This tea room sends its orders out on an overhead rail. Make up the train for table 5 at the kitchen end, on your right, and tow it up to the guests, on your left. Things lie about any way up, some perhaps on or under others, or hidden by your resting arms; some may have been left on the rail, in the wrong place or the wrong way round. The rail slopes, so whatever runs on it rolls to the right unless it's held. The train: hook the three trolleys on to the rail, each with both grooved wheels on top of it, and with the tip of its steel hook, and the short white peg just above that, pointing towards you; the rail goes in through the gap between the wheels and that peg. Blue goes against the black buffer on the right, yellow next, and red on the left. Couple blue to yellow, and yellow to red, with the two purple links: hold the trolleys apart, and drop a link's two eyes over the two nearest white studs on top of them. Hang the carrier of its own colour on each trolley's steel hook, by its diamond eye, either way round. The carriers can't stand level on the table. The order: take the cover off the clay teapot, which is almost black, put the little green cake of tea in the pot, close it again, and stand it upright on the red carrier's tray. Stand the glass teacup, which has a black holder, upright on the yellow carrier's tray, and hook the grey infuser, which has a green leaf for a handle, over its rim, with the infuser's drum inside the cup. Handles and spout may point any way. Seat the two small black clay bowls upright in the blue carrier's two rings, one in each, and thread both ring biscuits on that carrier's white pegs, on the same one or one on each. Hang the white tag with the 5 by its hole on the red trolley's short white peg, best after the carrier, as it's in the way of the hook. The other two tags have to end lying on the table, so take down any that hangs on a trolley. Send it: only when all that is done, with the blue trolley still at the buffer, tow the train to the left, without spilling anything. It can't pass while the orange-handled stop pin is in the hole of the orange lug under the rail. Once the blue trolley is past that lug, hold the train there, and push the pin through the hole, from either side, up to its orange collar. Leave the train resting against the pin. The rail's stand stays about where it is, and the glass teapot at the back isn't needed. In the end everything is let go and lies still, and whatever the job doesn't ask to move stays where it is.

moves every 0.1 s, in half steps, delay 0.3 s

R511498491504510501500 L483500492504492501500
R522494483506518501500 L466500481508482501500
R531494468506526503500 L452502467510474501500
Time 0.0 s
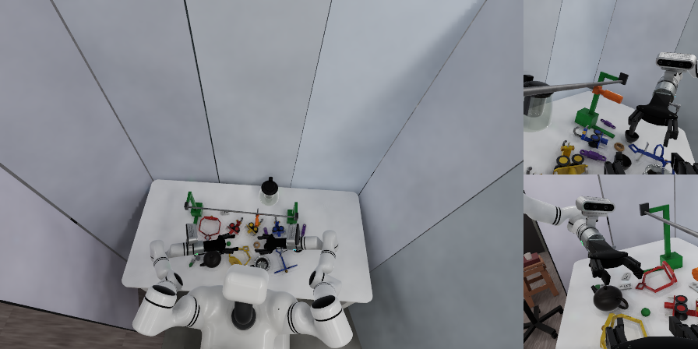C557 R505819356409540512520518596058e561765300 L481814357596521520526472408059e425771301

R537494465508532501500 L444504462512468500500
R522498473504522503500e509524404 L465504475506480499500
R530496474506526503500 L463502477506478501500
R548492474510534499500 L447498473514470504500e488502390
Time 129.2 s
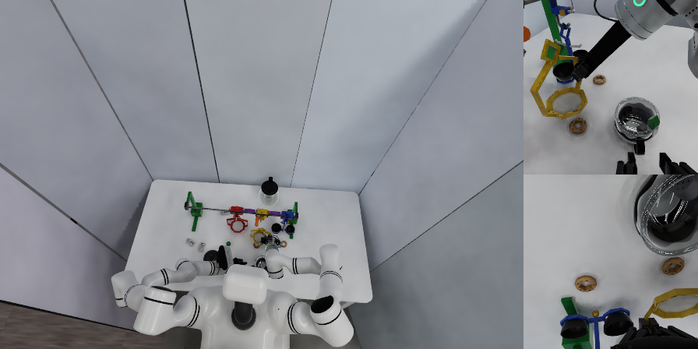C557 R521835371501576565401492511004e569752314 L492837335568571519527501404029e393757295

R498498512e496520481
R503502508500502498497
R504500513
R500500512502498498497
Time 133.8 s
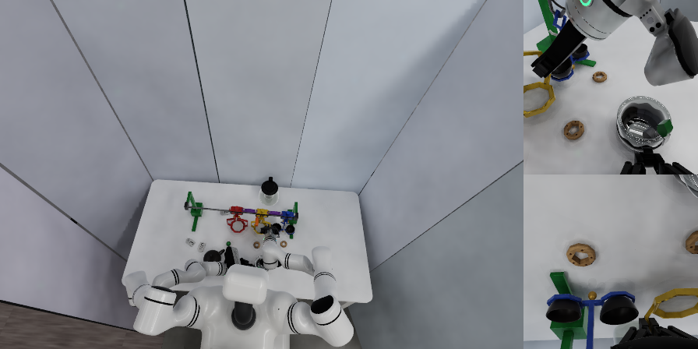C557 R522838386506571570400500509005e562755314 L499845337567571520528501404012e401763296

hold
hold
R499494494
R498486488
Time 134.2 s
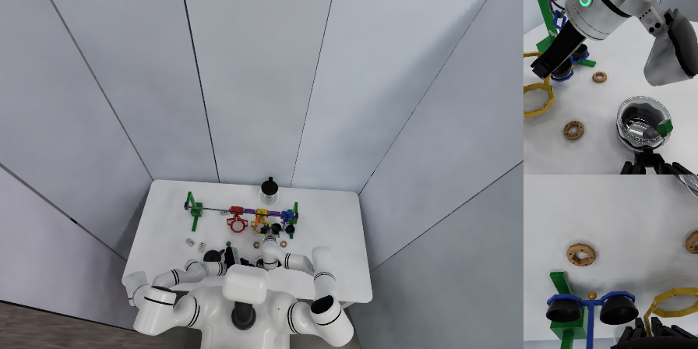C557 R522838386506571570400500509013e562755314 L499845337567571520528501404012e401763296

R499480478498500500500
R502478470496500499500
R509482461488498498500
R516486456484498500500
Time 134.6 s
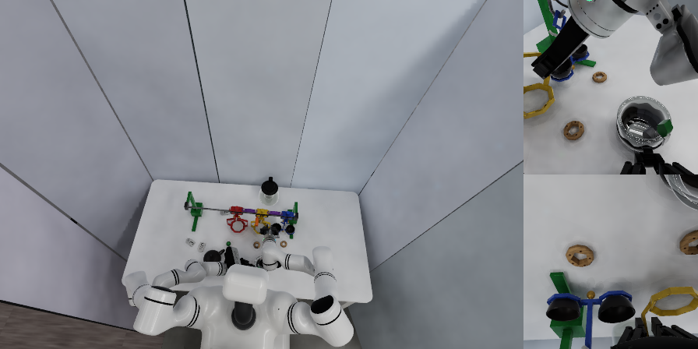C557 R521836383505572570400499508013e563754314 L499845337567571520528501404012e401763296

R532492454478500499538 L500488500
R543502449472498500538 L500478500
R558508457470498500525 L497474508497500494490
R565514464467498502507 L496474516493500489490
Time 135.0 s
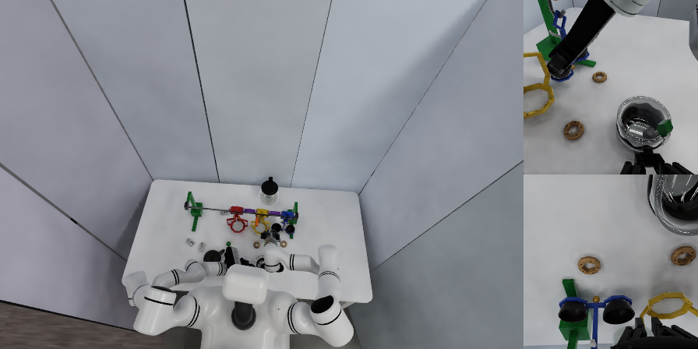C557 R522834375504578563400500507018e568752314 L499845337567571520528501404012e401763296

R545508482480500501500 L494484517495500495490
R538512489486500500500 L496490518493500491490
R519512492492498501500 L496494518493500489490
R531514494490500501500 L491488541488494484490e507510491
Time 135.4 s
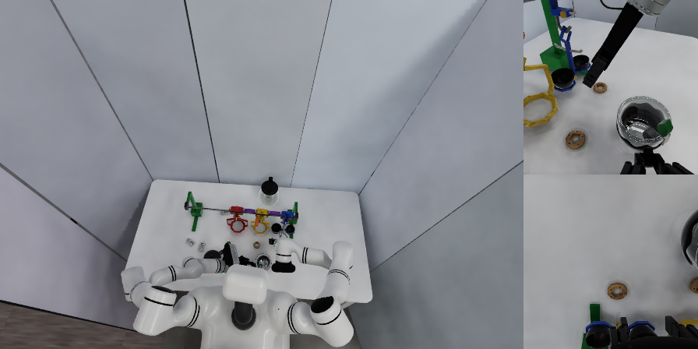C557 R532836366503589545400501504049e578746315 L500839339571568518528497404012e399760299

R523524493488498502500 L494488548491482491490e505508495
R526526501490502501500 L498490542490470497490
R510516501 L501492524502486502490
R502504500 L497496524505490507490
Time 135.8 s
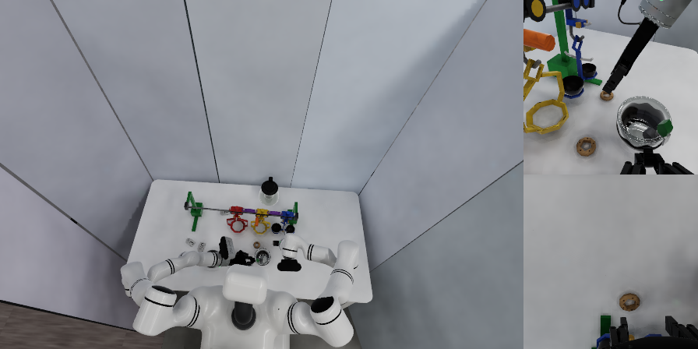C557 R537839364501593537400500502050e581743315 L499837345576563517529491405012e399758303

L498498516503490506490
L499492526509490509490e515540450
L499496522503484508490
L498502514503484510490
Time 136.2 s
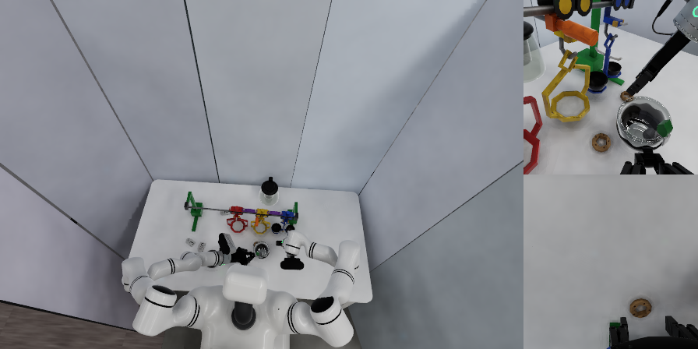C557 R540842365501594534400500503050e582743315 L499836350572564526543487411012e399757304

L500500512503484510490
L501498510503486508490
L503498508503488506490
L501500504502494502490
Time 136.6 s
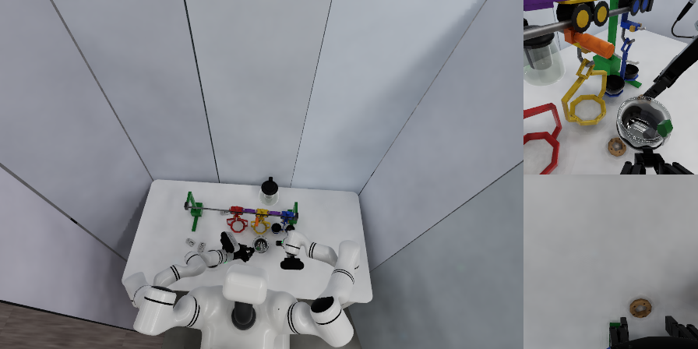C557 R540842365501594534400500503050e582743315 L498835355564568536553494416012e403765294

L501500506500494502490
L497500510501490506490
L501498510503488506490
L503498504501492504490
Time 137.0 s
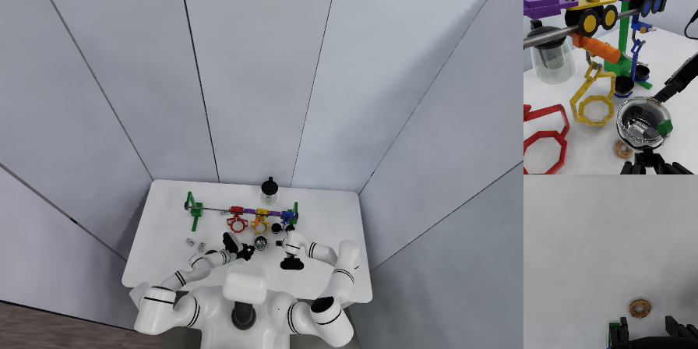C557 R539842364501594534400500503050e582743315 L498834357559569541560497420012e409770288

hold
Le495498507
Le493496507
hold
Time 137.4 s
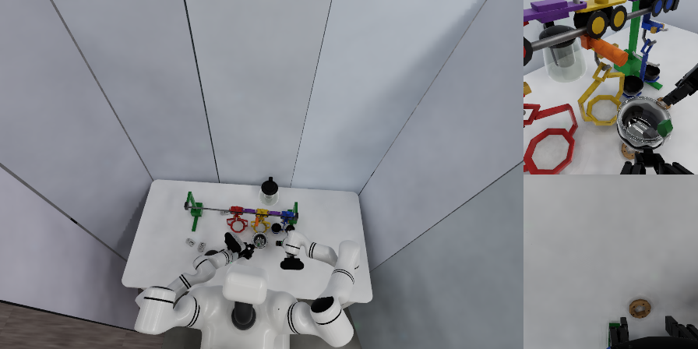C557 R539842364501594534400500503050e582743315 L498834358554571546565500424012e414772285

hold
hold
hold
L497500506
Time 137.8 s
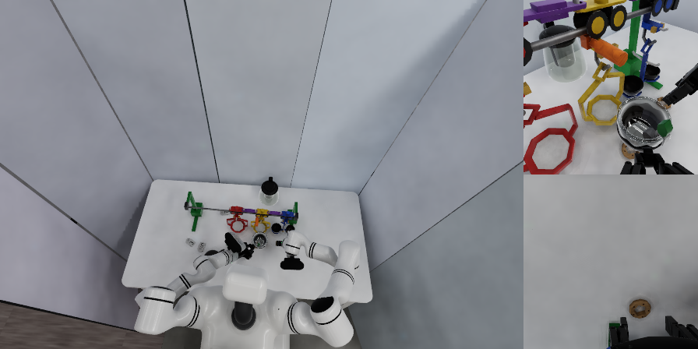C557 R539842364501594534400500503050e582743315 L498834358554571546565501424012e414772285

L494500511500498502490
L495500522
L500502528
L504500531
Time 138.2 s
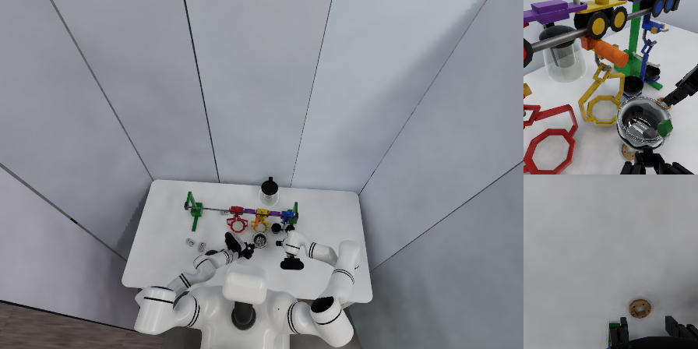C557 R539842364501594534400500503050e582743315 L498834359553571546565501424012e414772286

L504500531
L502500531e495488540
L502500533e492486541
L502498533
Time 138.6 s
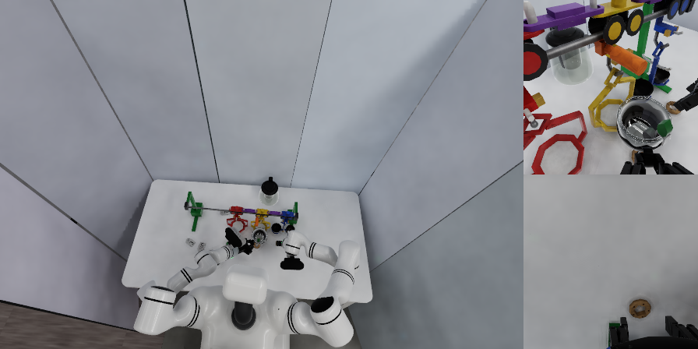C557 R539842364501594534400500503050e582743315 L498834364553571546566501424012e415771291

L502498533
L502500533
L502500533
R499514506 L502500531
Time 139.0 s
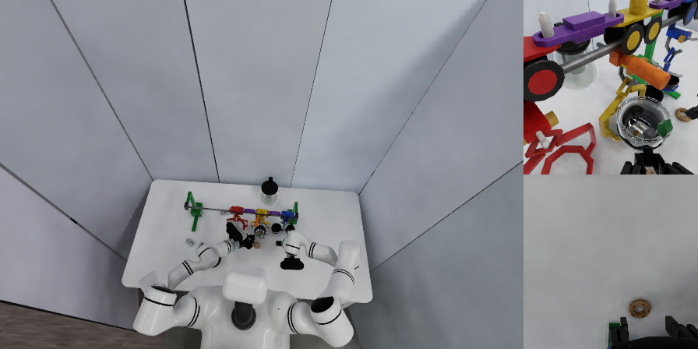C557 R539842364501594534400500503050e582743315 L499834371553571546565501424012e415769299

R499526510 L500500528
R499520506 L500502516
R497518504500502500500 L499502508
R501520506 L499506504e494492511
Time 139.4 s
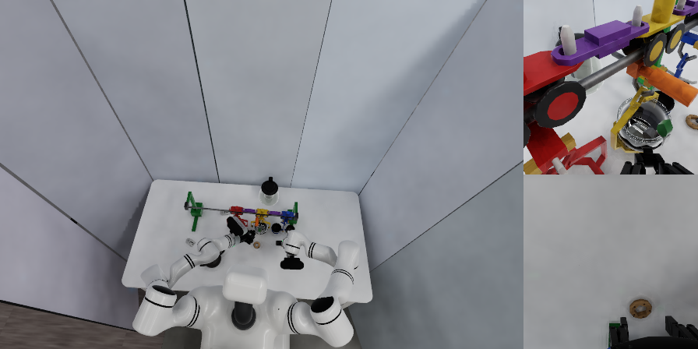C557 R540844365501594534400500503050e581743315 L499834376553571546565501424012e416767303

R499522506 L499506504e494490513
R499518506 L497504506
R499514504 L497504506
R500508502
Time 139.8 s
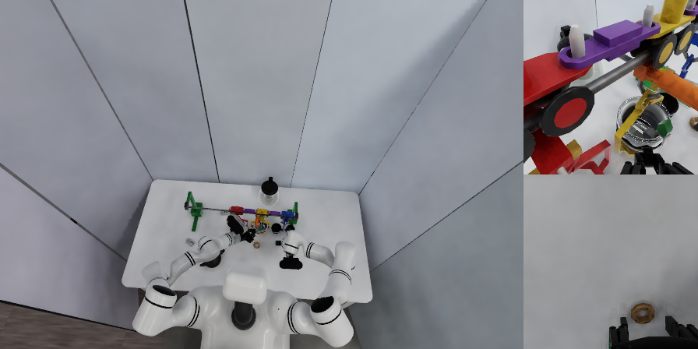C557 R539847366502594534400500504050e579745315 L500834378553571546565500424012e416766306

R500508502
R502512502 L500504500
R501512504 L500506500
R501510504 L500506500
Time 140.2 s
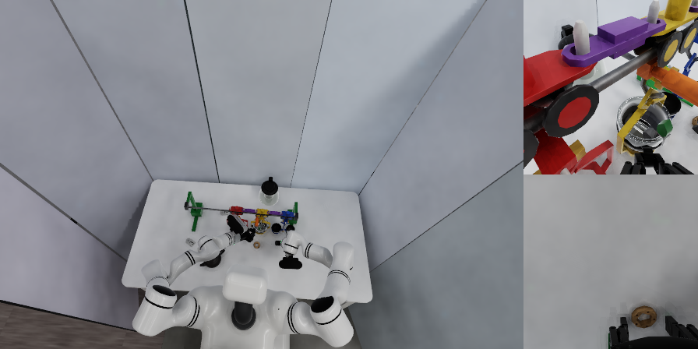C557 R539850367502594534400500504050e578747314 L499835379553571546565501424012e416766307

R500506502502500500460
R498502500502500500460
R498502498500500500463
R498502500500500500470
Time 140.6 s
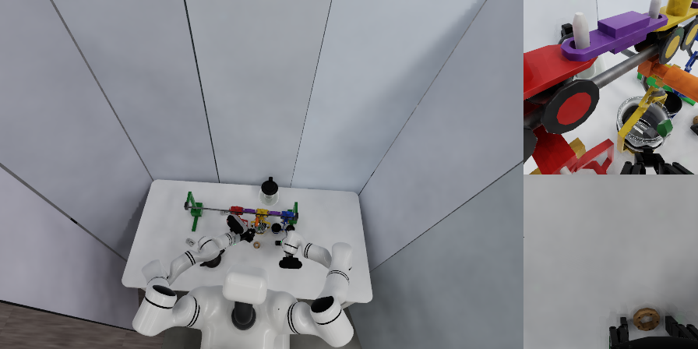C557 R540851368502594534400500504044e577747314 L499836379552571546566501424012e416766307

R500502500500500500470
R502500500500500500470
hold
hold
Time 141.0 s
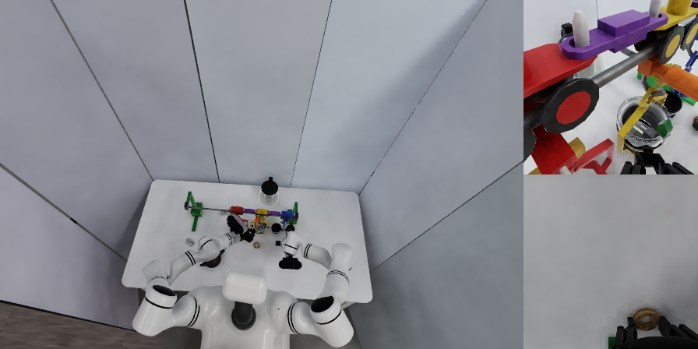C557 R539852368501594535400500505031e577747314 L499836379553571546566501424012e416766307

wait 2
R500490500 L500500500500500500514
R500478500500498498490 L500500500500500500509
R500470502503492496490 L493492495500500500506
R499468506504488497490 L487486490
R501472504509480493490 L472482486498498498500
R501478504511472489490 L462478483499498496500
R502486500512468487490 L448484483494494487500
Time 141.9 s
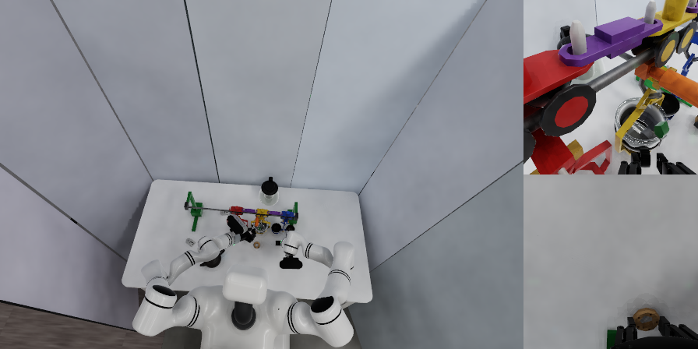C557 R539848367501594535400501501031e579746315 L499834378553571546565501424020e414765306

R504488503512468485490 L442488484490490481500
R500490500512468485490 L429494491487486476519
R500490502512466483490 L435496487484490472519
R500494500507480491490 L446502499488490482513
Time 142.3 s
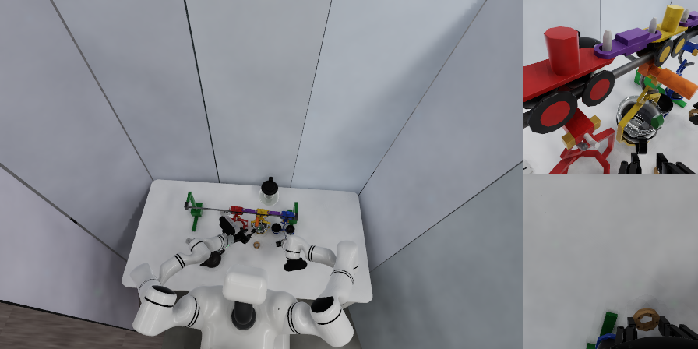C557 R539844367500590543403511478031e582743315 L491830374558567546567492427020e404761303

R500492502509482491490e508516483 L436498508494484485500
R498490502512474485490e511520477 L434498495494482481500
R499492496512470483490 L423506484499470490500
R496492497513468481490 L429506474510468497500
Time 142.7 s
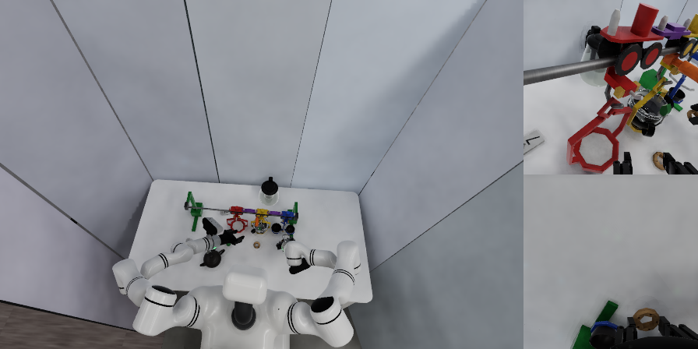C557 R539842368500587549409520463031e583743314 L483829373565561544568478430038e394754302

R500494500508482489490 L462498481513484508500
R500492502508482489490e507518479 L455504486511478510500
R498490502510474483490e510522473 L445498489518472515500e594586311
R499494496513474481490 L419516485500464516500e643620259
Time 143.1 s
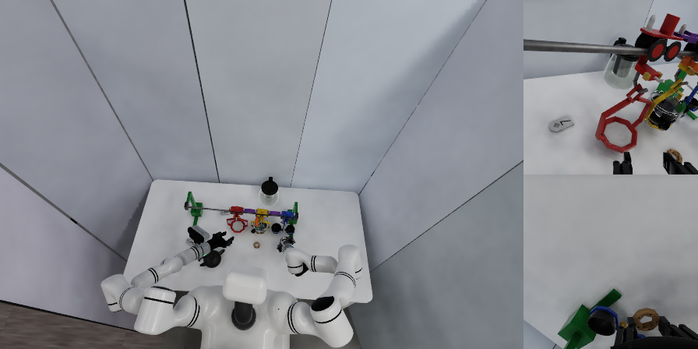C557 R539841367499583555422534448031e584745311 L470829370560556557578477441039e389754290

R494492497513472481490 L412524476486460514500e678624255
R496490499513470480490 L407532472474460517500e698618288
R498488502515472478490e506522471 L401542469463460519500e709612324
R499490504510484487490e509528463 L435540461466472512500e695600354
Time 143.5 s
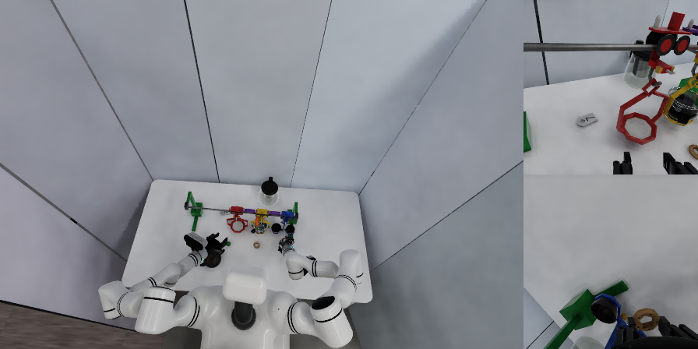C557 R539839367498579561437547438031e585748307 L462829370547556568586490450039e389755283

R497496494508486489490 L449538447460482511500e673586398
R496492497511478481490 L449534443454486510500e634566451
R494490499513474478490 L457532446455492506500e574538502
R494488501515474476490e504520470 L476524471469494504500
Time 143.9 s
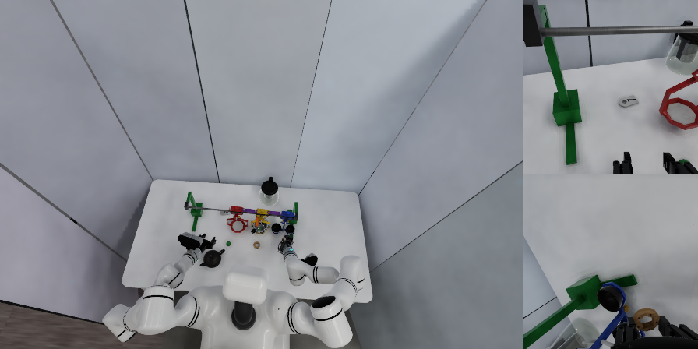C557 R539838367498573568458561433032e586751303 L444834370522569569595500469039e400764269

R494488503515474476490e505526462 L474522501485500510500
R501494496513478478490 L479526509489500509500
R500492498513476476490 L489516507496498503500
R500490500514478474490 L496502503e481492510
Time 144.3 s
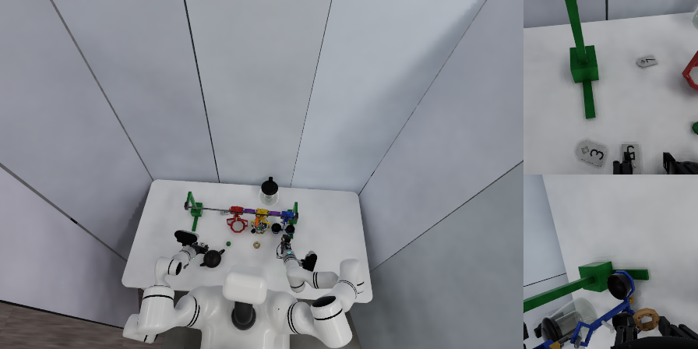C557 R538836367496568574480572433032e586753301 L437839363516584551596499473039e411771268

R500488502516478472490e499522466 Le477490505
R494486503516478472490e502524458 L494498503
R499494496514480474490 L497496506
R498492498514480474490
